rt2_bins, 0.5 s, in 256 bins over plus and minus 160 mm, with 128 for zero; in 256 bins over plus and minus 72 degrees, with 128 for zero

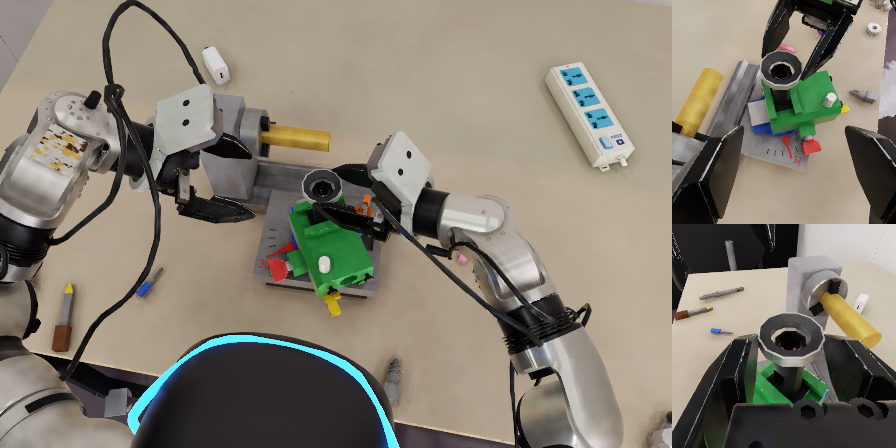R 346 54 187, 13 96 -26, 99 -14 -1, 44. L 307 138 225, 29 -72 -62, -92 -39 2, 70. Camera 46 -38 710, 44 13 -89, 28 -96 0

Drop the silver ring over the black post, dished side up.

0 128 128 125 128 128 128 255 128 128 128 128 128 128 36
